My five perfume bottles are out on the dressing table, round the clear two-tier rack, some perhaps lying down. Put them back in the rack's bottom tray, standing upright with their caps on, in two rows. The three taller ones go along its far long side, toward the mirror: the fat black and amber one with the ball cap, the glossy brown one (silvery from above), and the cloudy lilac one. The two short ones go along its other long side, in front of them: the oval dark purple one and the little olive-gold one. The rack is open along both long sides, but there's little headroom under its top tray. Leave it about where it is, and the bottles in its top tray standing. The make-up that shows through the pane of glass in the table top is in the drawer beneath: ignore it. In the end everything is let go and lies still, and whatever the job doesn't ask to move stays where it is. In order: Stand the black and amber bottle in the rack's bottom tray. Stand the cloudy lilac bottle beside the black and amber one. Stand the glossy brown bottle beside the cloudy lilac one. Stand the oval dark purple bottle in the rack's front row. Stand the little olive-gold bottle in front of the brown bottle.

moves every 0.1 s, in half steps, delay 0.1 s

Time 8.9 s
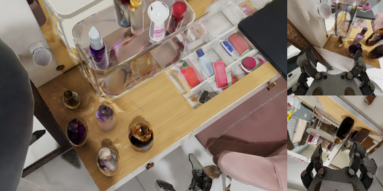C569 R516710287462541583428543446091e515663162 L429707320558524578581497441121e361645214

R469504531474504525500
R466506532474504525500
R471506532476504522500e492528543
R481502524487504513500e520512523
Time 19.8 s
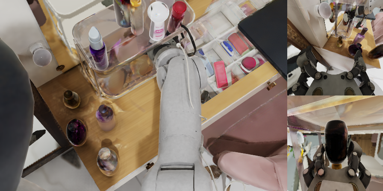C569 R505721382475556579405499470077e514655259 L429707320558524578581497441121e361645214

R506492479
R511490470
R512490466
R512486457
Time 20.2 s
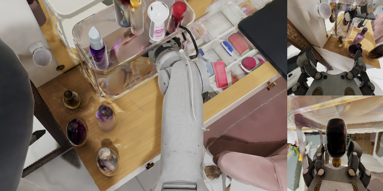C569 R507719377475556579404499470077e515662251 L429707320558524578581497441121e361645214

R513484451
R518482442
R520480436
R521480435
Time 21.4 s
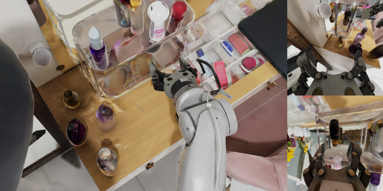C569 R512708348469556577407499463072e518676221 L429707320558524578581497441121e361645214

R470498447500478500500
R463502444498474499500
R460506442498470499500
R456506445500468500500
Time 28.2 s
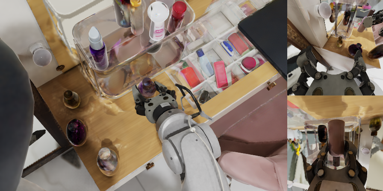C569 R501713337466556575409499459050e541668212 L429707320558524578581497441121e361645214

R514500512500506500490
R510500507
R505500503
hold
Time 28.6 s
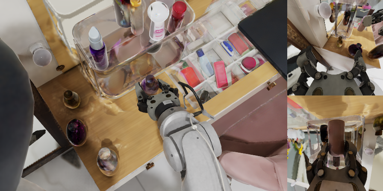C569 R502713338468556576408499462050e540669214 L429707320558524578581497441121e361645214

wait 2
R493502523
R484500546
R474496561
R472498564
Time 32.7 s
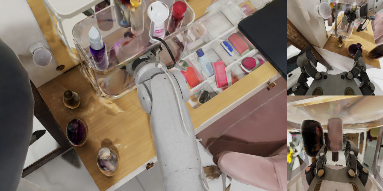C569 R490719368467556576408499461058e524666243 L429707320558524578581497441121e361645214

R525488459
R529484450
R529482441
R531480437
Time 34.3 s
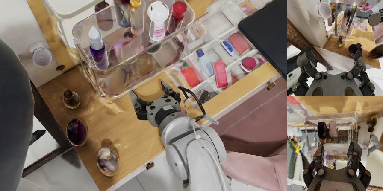C569 R501708329462555574411499455077e540669205 L429707320558524578581497441121e361645214

R498512428499490502500
R494512426497490501500
R496512427498490499500e510482440
R494512428498490499500e507480441
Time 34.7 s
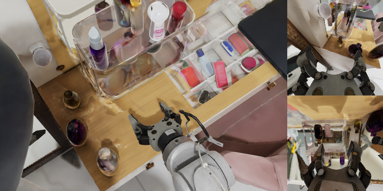C569 R500709315456555571415499448077e544665193 L429707320558524578581497441121e361645214

R494514428497492501500
R491514428498490499500
R489516428498490499500
R482516428498490499500
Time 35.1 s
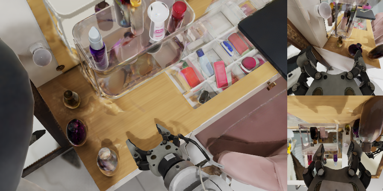C569 R497711301451555568418499442077e547660183 L429707320558524578581497441121e361645214

R477518429498490499500
R469518440497492501500
R466520452497494501500
R470514465
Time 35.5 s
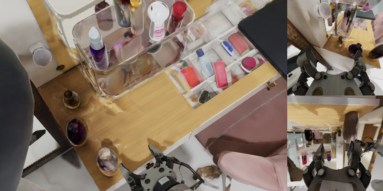C569 R492714289447555564422499437077e548656177 L429707320558524578581497441121e361645214

R477512475498498499500
R478510482
R480508486
R484508488500500500500
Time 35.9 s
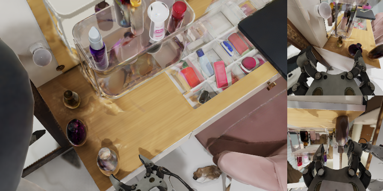C569 R487716285446556563423499436077e547655175 L429707320558524578581497441121e361645214

R487506491
R489506495
R487504494
R487504494499500502500
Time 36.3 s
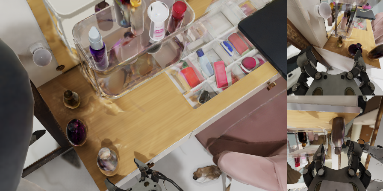C569 R485717283446556563424500435077e547656174 L429707320558524578581497441121e361645214

R487504494
R493504496
R498502499
R502502501
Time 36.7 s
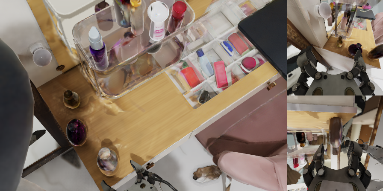C569 R483717283445556563424499435077e545657174 L429707320558524578581497441121e361645214

hold
R487518518
R471534535
R464536540
R467532539
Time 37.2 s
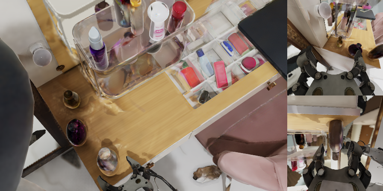C569 R478723289446556563424499435077e541662178 L429707320558524578581497441121e361645214

R481518524
R487512513
R489516513
R491512509498500499460
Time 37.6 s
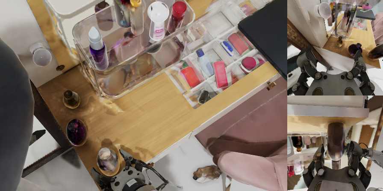C569 R475726292446556563424499435077e538666181 L429707320558524578581497441121e361645214

R496504504500500500460
R500502500501500498460
R501502498498500499460
R500502500498500499460
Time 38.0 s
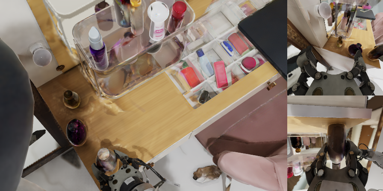C569 R475726292446556563424499435057e537667182 L429707320558524578581497441121e361645214

R502502501500500500460
R502486501
R501470498
R499452502
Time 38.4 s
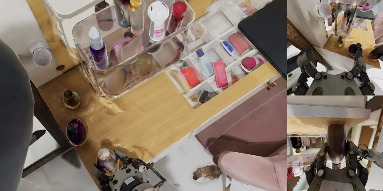C569 R475723292446557562424499435057e538666182 L429707320558524578581497441121e361645214

R499448502
R501468503
R501488503
R501496503
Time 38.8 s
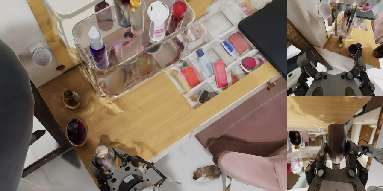C569 R475718292446556562424499435057e539665181 L429707320558524578581497441121e361645214

R501496503
R501496503
R501496503
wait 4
R510498521
R522498540
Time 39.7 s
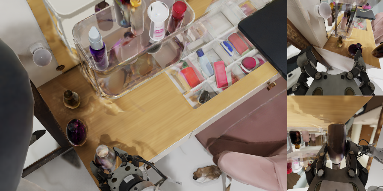C569 R476717295446556563424498435057e539666184 L429707320558524578581497441121e361645214

R531496555
R531496560501502498490
R530496562
R529496559
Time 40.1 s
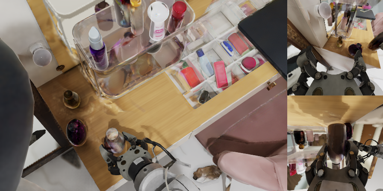C569 R481717305447556563423499436057e539668190 L429707320558524578581497441121e361645214

R531496560
R531496560500502500490
R531496560e486514547
R530496562e487512549
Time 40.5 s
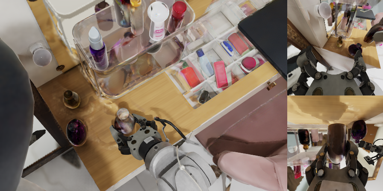C569 R488716316447556564422499437057e538670199 L429707320558524578581497441121e361645214

R529496559500502500490
R524496550
R517496538
R514498529
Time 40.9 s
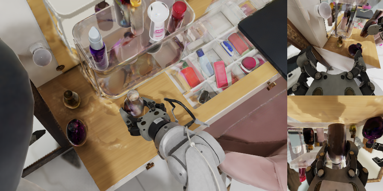C569 R493716327448556564422499438057e537671208 L429707320558524578581497441121e361645214

R513498524
R510498521
R507498517500500500490
R505500513
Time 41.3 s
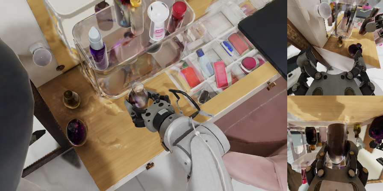C569 R495715331448556565421499438057e537671212 L429707320558524578581497441121e361645214

R504500511
R504498511
R505498513
R505500512
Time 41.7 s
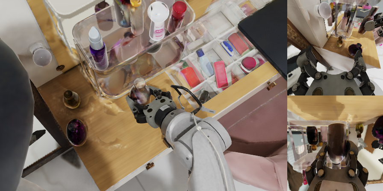C569 R496715333448556565421499438057e537671213 L429707320558524578581497441121e361645214

R502500505
hold
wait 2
R484500519
R470502539
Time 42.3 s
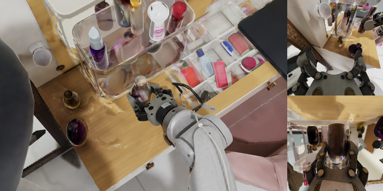C569 R496715335448556564421498438057e536671216 L429707320558524578581497441121e361645214

R461500543503500499490
R465500543
R466500541
R468498542
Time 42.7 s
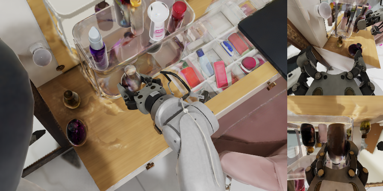C569 R489716343448556565421499438057e531671224 L429707320558524578581497441121e361645214

R468498542
R469500540
R469510540500498500490
R469522540
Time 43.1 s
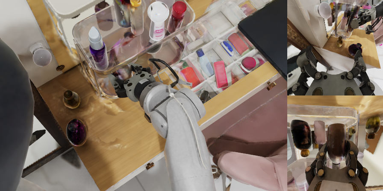C569 R483717351448556565422499438057e526670232 L429707320558524578581497441121e361645214

R470524539
R471518532
R479510525e472492529
R483508521e475494523
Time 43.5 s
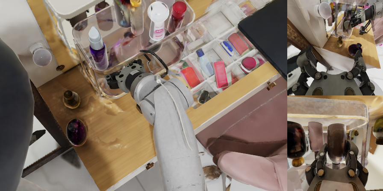C569 R478721358448556565422499438057e521668241 L429707320558524578581497441121e361645214

R484508519
R485506517
R488506512
R491504509
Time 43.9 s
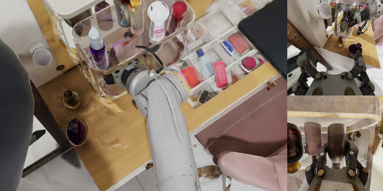C569 R475722361448556565422499438057e518666244 L429707320558524578581497441121e361645214

R492504507
R491506509
R491506509500502500490
R492506507
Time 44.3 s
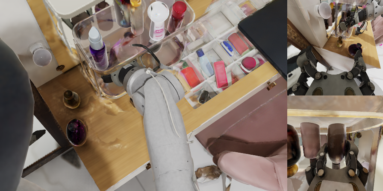C569 R474723362448556565422499438057e517665246 L429707320558524578581497441121e361645214

R496504504
hold
hold
hold
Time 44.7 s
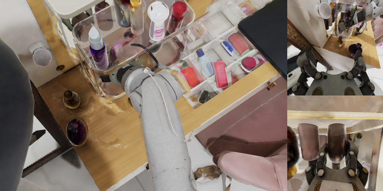C569 R473724363448556565421498438057e516665247 L429707320558524578581497441121e361645214

R501500503501500498514
R501500503501500498509
R500500500500500500507
R501504498
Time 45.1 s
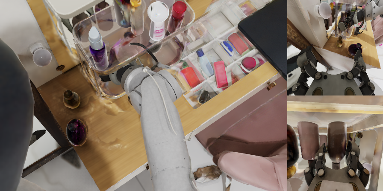C569 R473723363448555565421499438066e516665247 L429707320558524578581497441121e361645214

R501504498
hold
R508498488
R514494480499496502500
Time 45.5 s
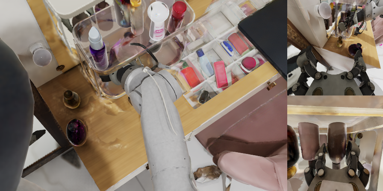C569 R473723362448556565421499438066e517665246 L429707320558524578581497441121e361645214

R521488475500496504500
R523480476501496503500
R525478468
R529478461
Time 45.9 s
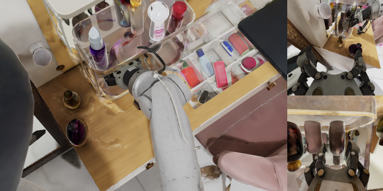C569 R478719358446555564423498436066e521668240 L429707320558524578581497441121e361645214

R536480451
R540482446498502499500
R544480444
R545478444501504498500
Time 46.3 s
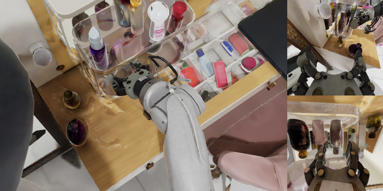C569 R485715347446555564423498437066e527671229 L429707320558524578581497441121e361645214

R542482452e512512444
R534484459e505510453
R520486463499496497500
R513490464499492497500
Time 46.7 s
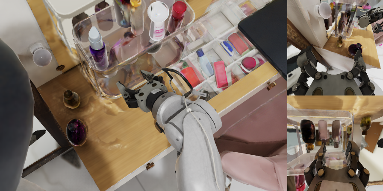C569 R492711339448556564422499437066e530673220 L429707320558524578581497441121e361645214

R499496453499484497528
R490500439498476495528
R476506437497468492516
R464510437496464491500
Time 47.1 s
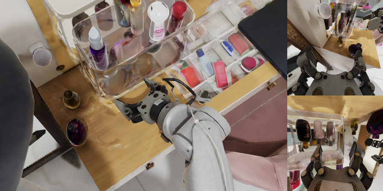C569 R489711328440558554434501425092e535671216 L429707320558524578581497441121e361645214

R453510446496462491500e537478512
R451510451497460492500e539474524
R453516459496460489500
R454520466496462491500
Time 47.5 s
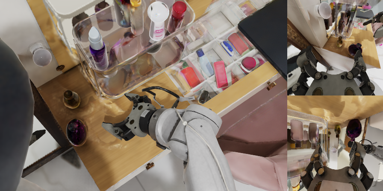C569 R478714316430565531460501408092e540667221 L429707320558524578581497441121e361645214

R448518474497462492500e511478555
R453518481497466492500e514472558
R472512488497474492500
R477510493497482496500
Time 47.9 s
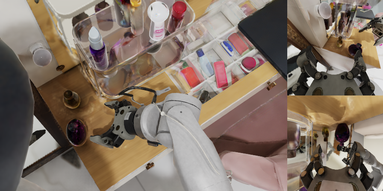C569 R471717313429568516479501402092e541664229 L429707320558524578581497441121e361645214

R474510494497484496500
R478512491497484496500e513470542
R480506495499486497500e511472537
R494508499500490496500
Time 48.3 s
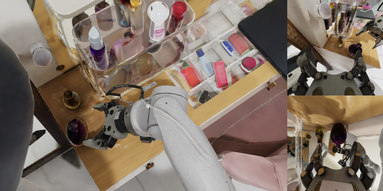C569 R466720311429570507490499401092e542660235 L429707320558524578581497441121e361645214

R491504500501494498500
R488504496498492499500
R487506496498492499500e510472529
R488506496499492497500e510472529
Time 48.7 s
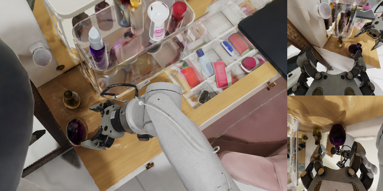C569 R463720310429570503495499400092e542658239 L429707320558524578581497441121e361645214

R496504498
hold
hold
hold
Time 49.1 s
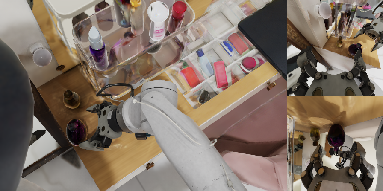C569 R463721310430571502497499400092e542656243 L429707320558524578581497441121e361645214

hold
R481520502
R463538502
R453546495
R455542496e475496528
R466532497e486486529
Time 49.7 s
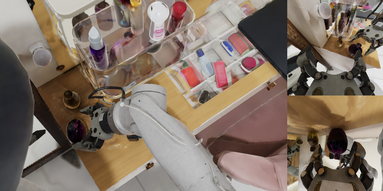C569 R455729310429570502496499400092e538657245 L429707320558524578581497441121e361645214

R483524498
R493512501500500500460
R496504500500500500460
R498502499500500500460
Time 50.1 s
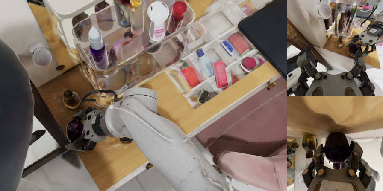C569 R453731311429571502496499400076e536656248 L429707320558524578581497441121e361645214

R501502498500500500460
R501502498500500500460
R501502498500500500460
R501486498
